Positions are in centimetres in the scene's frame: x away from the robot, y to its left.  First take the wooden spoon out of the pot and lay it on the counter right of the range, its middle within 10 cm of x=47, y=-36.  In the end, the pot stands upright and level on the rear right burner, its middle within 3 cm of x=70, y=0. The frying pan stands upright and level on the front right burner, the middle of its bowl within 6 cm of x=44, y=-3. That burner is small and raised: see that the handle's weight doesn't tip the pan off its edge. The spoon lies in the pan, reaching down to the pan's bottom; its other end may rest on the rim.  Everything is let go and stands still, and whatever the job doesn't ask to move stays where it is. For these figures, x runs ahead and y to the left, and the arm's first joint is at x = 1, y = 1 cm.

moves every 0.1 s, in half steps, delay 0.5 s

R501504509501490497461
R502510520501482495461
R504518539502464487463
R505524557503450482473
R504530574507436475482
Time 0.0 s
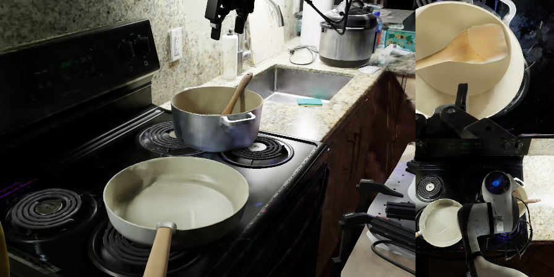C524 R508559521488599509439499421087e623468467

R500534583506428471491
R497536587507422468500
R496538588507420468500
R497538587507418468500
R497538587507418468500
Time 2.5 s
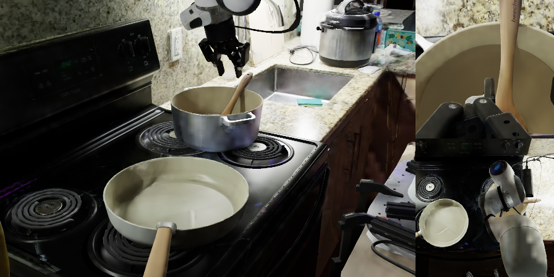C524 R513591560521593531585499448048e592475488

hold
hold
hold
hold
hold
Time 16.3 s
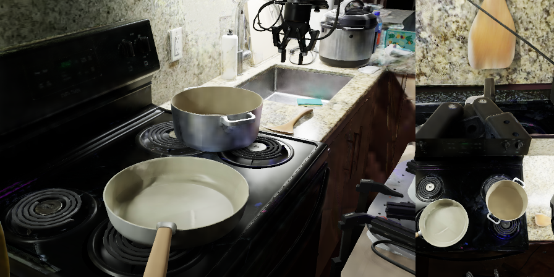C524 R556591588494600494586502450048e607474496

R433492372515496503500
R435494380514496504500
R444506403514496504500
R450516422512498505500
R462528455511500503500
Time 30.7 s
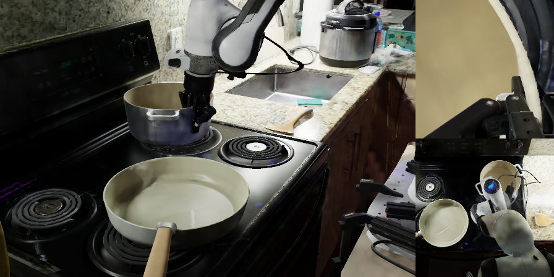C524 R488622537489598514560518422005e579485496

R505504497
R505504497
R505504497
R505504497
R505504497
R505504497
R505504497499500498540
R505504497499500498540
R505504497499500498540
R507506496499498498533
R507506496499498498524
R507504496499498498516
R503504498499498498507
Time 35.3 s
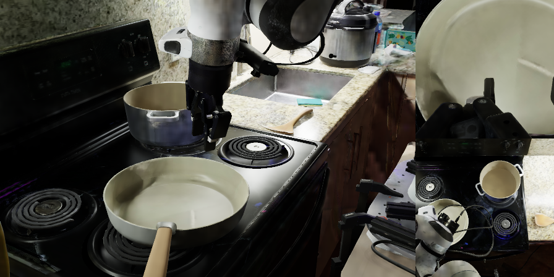C524 R496593451491597521541523412049e600471466

R477562425500514500500
R479564452500510500500
R479546475500508500500
R479526484501506502500
R479510487502506503500
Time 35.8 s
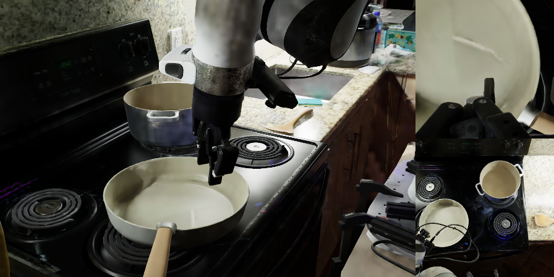C524 R498597424491596525533526409049e593474463

R480502489503506505500
R483500491503504505500
R486502492502504503500
R489504493
R492504498
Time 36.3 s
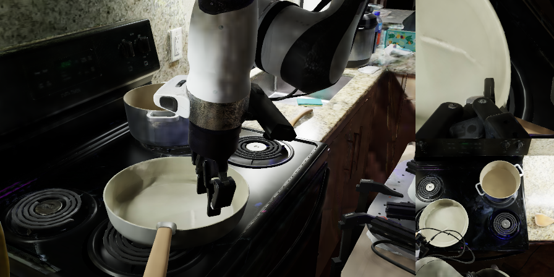C524 R497605419494597524531525408049e584478463

R495504499
hold
hold
hold
hold
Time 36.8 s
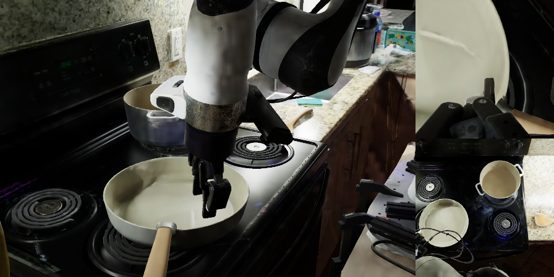C524 R496605418492596525529526408049e583478463

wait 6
R501512506
R499528510
R496556516
R493582520
R491594517
R491596512
R492582507
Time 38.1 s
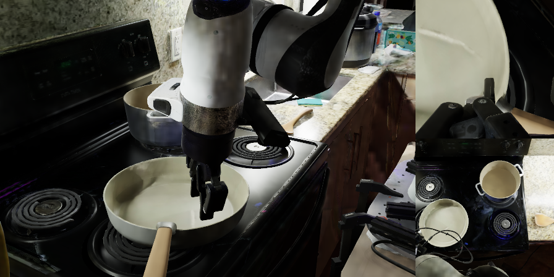C524 R495605418492596526529527408049e580480463

R492566502
R494546497
R492534493
R492520491
R492514491
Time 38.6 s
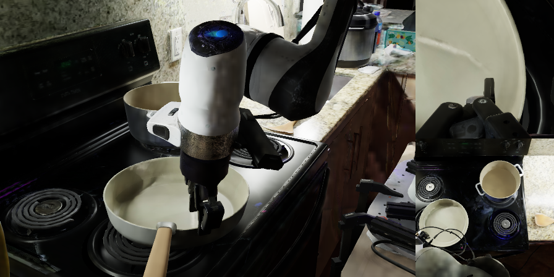C524 R494619423493596528529529409049e574484464

R491510489
R491508489
R491508489
R492508491
R493508492
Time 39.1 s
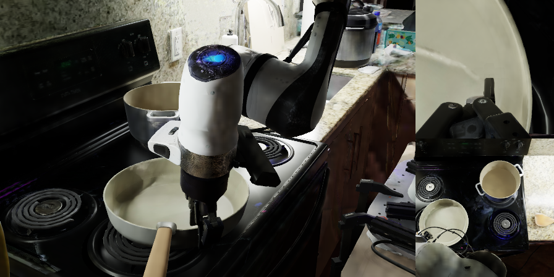C524 R494624425494596528529528409049e571486464

R497506495
R498504497
hold
hold
hold
hold
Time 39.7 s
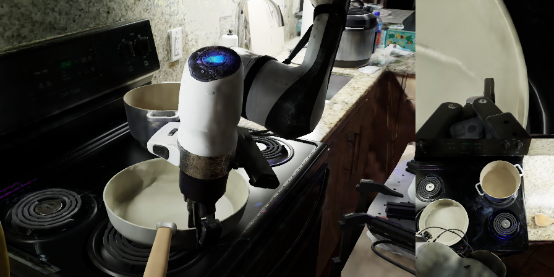C524 R493625423492596526529527408049e570487464

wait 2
R501500502500500500460
R501500502500500500460
R501500502500500500460
R501500502500500500464
R501500502500500500473
R501498502500500500482
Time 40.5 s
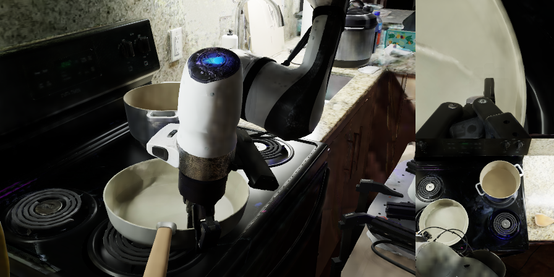C524 R493625423492596525529526408046e570487464

R501498502500500500492
hold
hold
hold
hold
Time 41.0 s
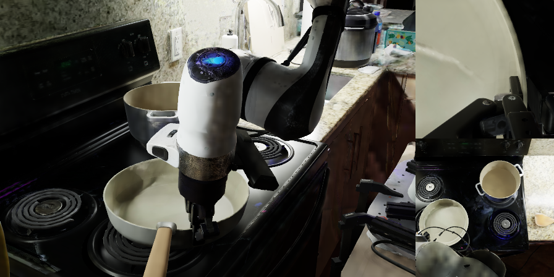C524 R493625423492596525529526408005e570487464

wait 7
R503478501
R503456501503500501496
R503436501
R503418501
R503424505
R502434511
R503452512
R504464514
R504468511
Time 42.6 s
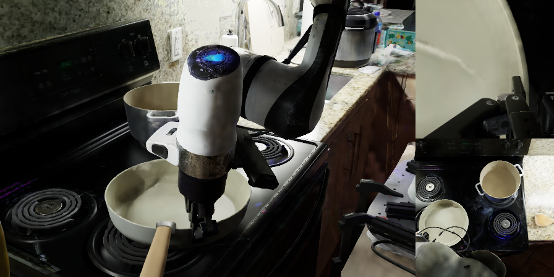C524 R493623422492597524528526407005e571486464

R502468511
R501468509
R499476505
R499486503
hold
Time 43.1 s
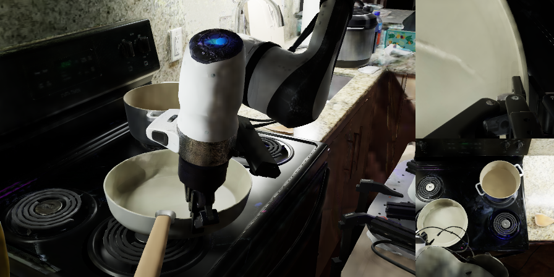C524 R493619422492596525528526408005e574484464

R502504499
R502506499
R499506498
R496504498
R496504498
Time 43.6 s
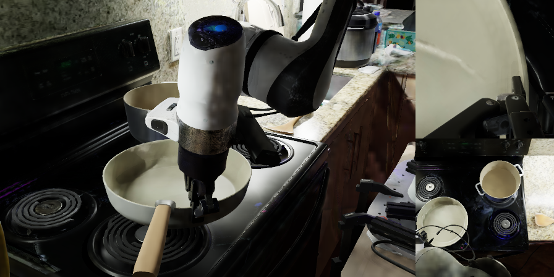C524 R493614423492596527529528408005e576482464

R495502496
R495502496
R495502496
R495502496
R507502512500504500496
R518502527
R539502559500510500496
R558500584501514502496
R580492613499518503496
R594486633500522504496
R602482647501522506496
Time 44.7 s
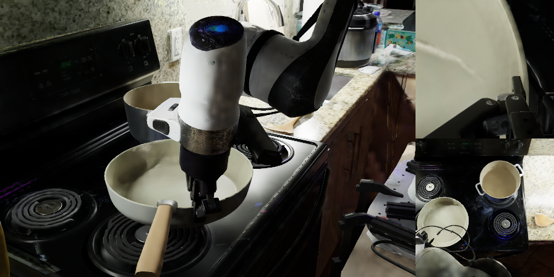C524 R494615424493596527528528408005e578481465

R606478654503522505496
R604478655503522505496
R603478653502522508496
R596478653502522508496
R591478653502522508496
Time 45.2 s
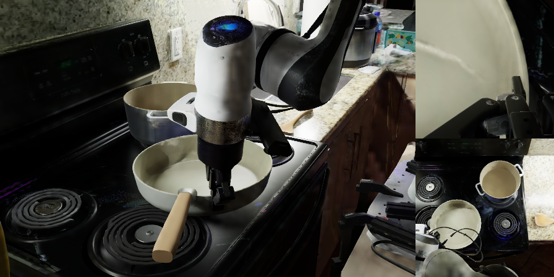C524 R505617442498596526518526405005e586477467

R582480649501520506496
R573480645500520507496
R559488630500518507496
R548498615500516507496
R530514587501510506496
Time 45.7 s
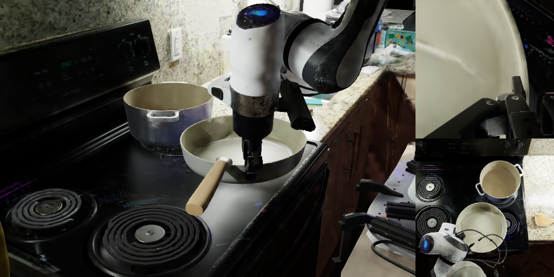C524 R522616471503596528503528404005e602471468

R516530567501504506496
R500536544501500506496
R493544527
R487544514
R483540507
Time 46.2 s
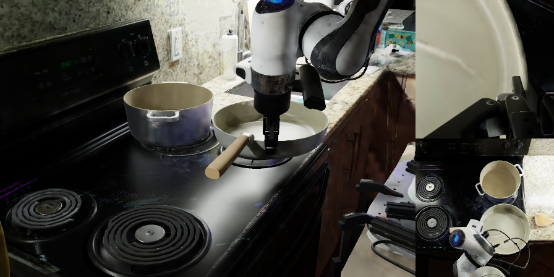C524 R534616495506596527489527404005e609469470

R478532506
R476528507
R479520508
R481514507
R485508506
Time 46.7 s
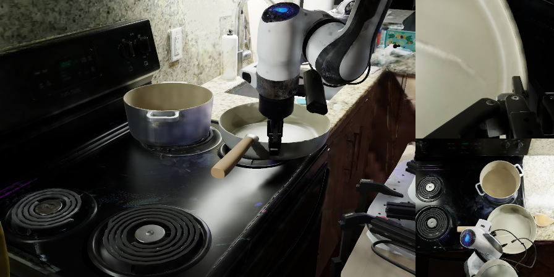C524 R536622501505596527489528405005e605470474

R487506505
R489506504
R490506503
R490506503
R494504501
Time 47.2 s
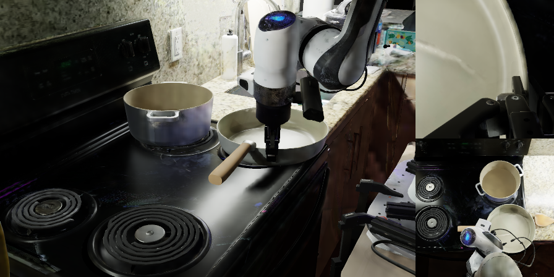C524 R534625501505596527489528405005e601471477

R496502500
hold
hold
hold
hold
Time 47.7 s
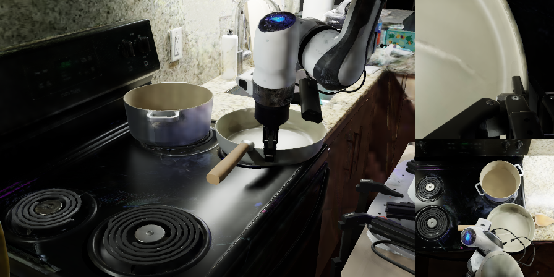C524 R533625502503596527488528405005e600471477

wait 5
R502502499500500500540
R502502499500500500540
R503502498500502500540
R505504497499502498533
R507504496499502498524
R507504496499500498515
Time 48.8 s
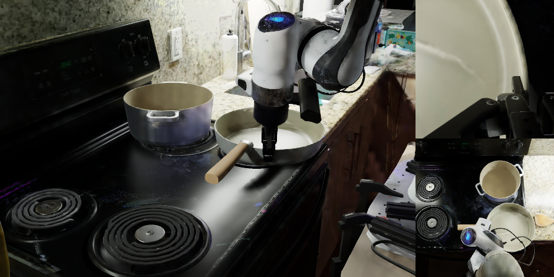C524 R533625502503596527488528405007e600471478

R507504496499500498507
R507504496
R507504496
R505502497
R503502498
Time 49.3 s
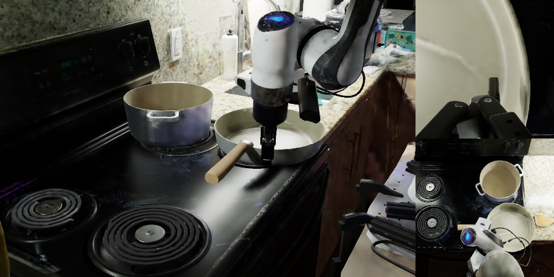C524 R532625502503596528488528405049e600471478

hold
hold
hold
R500480496
R499460491
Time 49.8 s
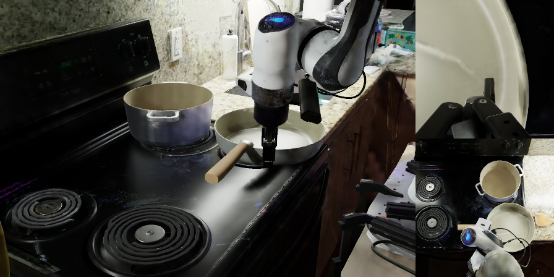C524 R533626502503596528488528405048e600471477

R498420485
R499386482
R508370493504494500500
R518366503504490500500
R534394538503482501500
R545422569498478501500
R559456609493470500500
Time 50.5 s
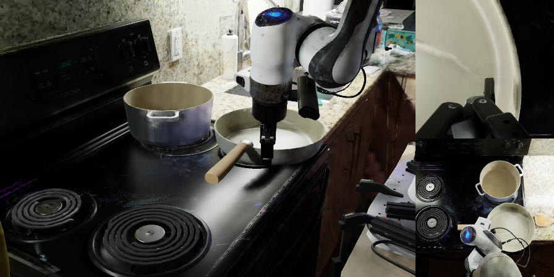C524 R531621500504597525486525404048e605470474

R566478637489464497500
R564490655487458498500
R561494666487456501500
R558496668488454503500
R554500668488454503500
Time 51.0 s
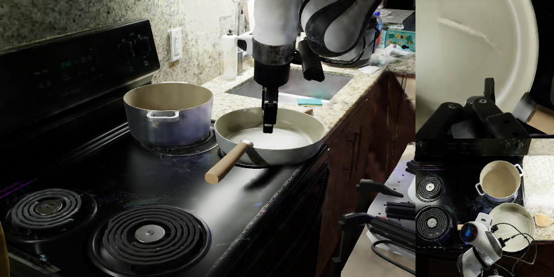C524 R534603508501597526496526403048e622468467

R547500672489452502500
R543502678490452499500
R541504682490452499500
R539506683490452499500
R538508681488450495500
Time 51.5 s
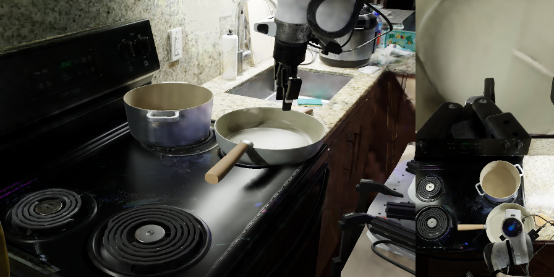C524 R547602537496599516521517404048e626468473

R539508683490450494500
R536508685490450494500
R540510688489450493500
R543524690489452493500
R548536690487452494500
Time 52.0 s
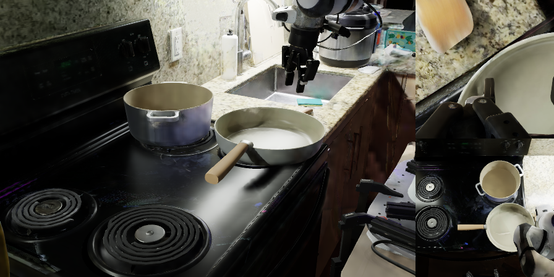C524 R558602568490599507547511412048e617470485

R542562677486456496500
R536582662487462498500
R523600628488470500500
R514608600491478501500
R502596568492486502500
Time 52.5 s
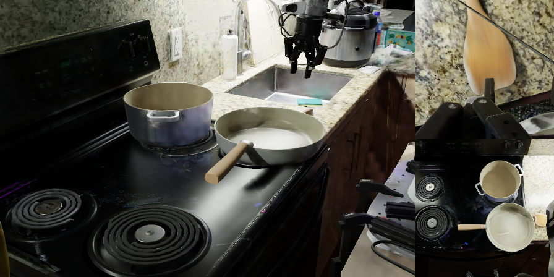C524 R568602599492600498570505428048e600478500

R495578547496490505500
R489544532497494506500
R488518523498496508500
R488502519500496507500
R490494515500498507500
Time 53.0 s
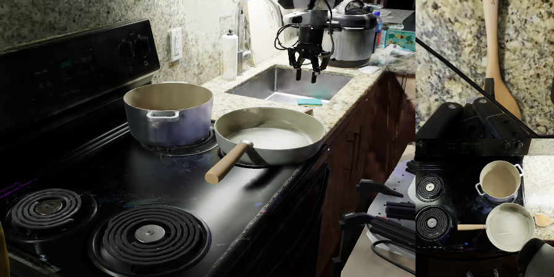C524 R576618620496600492580499440048e589493519

R491496512498498508500
R492498509498498508500
R494500506497498506500
R498500504
hold
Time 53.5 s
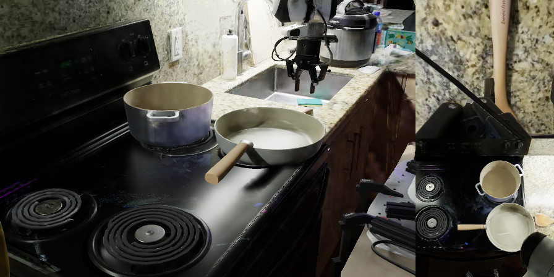C524 R576624623497600492581497442048e587500525

hold
R497502499
hold
hold
hold
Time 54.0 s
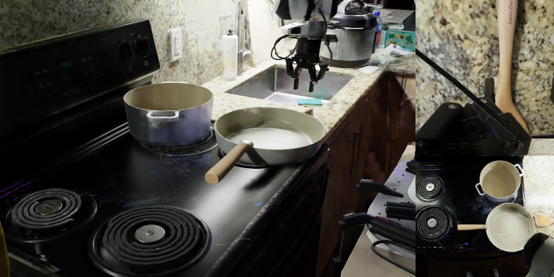C524 R576623624494599490582500443048e588500526

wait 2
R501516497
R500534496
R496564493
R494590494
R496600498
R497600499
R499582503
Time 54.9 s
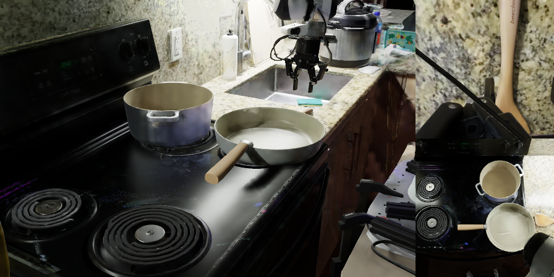C524 R575625624494599490582499443048e588502527

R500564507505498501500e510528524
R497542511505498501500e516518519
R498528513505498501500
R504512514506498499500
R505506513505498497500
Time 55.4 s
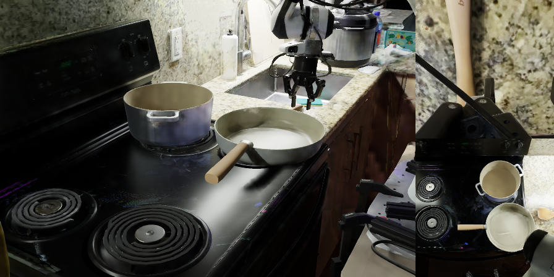C524 R574641620494599488582498443048e586507531

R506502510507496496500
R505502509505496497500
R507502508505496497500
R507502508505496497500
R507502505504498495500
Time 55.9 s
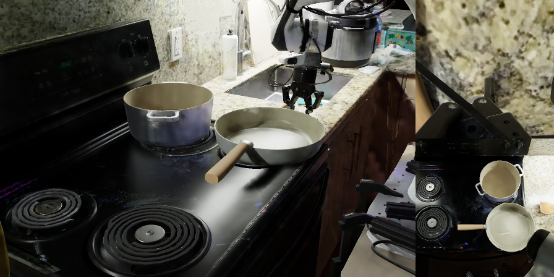C524 R573647621492599488581500442048e587511533

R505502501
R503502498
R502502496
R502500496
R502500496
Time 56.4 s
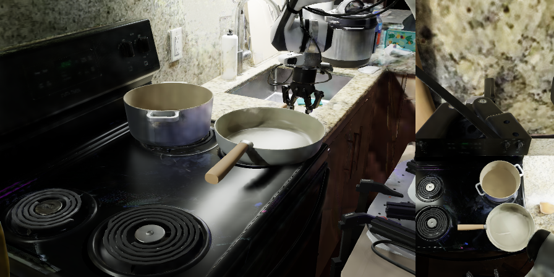C524 R573647622493599490582500443048e587511534

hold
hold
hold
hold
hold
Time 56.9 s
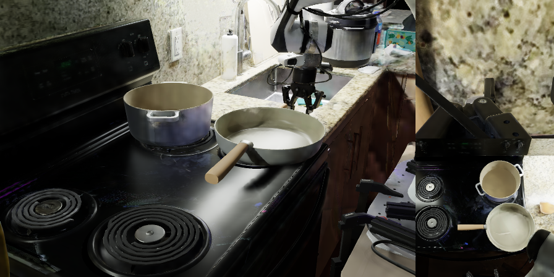C524 R574647622494599491583500444048e587511534

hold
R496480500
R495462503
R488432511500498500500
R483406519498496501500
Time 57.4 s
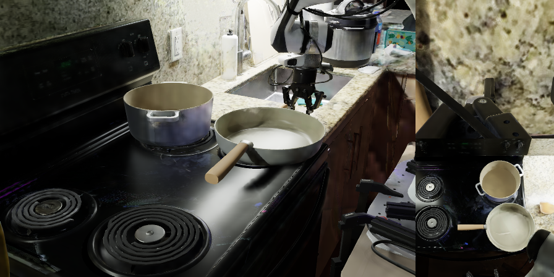C524 R574647622494599491582499443048e588510533

R471404533
R461412548496496500500
R451444568e502534524
R445474581496496498500e498568540
R450516578
R458552571
R472582551
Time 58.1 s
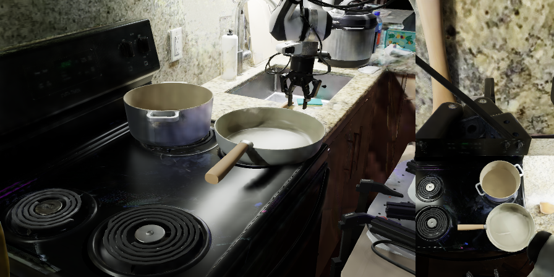C524 R570635627493599492583501444048e588509533

R482596536
R488586523
R489570518
R488548516
R486534515
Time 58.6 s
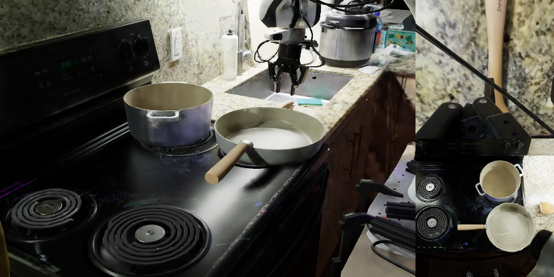C524 R562633638494600493583501445048e588516536

R485520514
R485512511
R487508510
R489506509
R488508507
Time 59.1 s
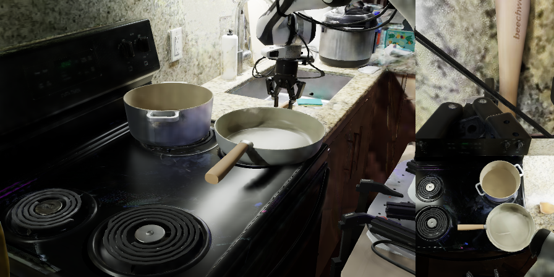C524 R562646639496599491584498445048e588526541

R490508506
R490508503
R492506502
R495502499
R496500498
